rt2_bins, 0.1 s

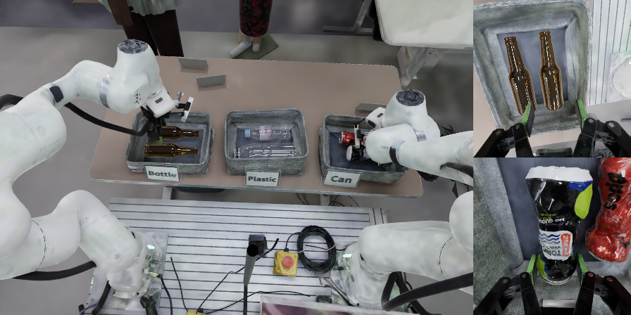R 351 -466 34, -2 -17 -99, 100 -4 -1, 60. L 347 306 153, -11 0 -99, -99 1 11, 66. Camera -178 29 1046, 44 2 -90, 4 -100 0

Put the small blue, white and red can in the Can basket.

0 128 128 128 129 128 128 49 128 128 128 128 128 128 62
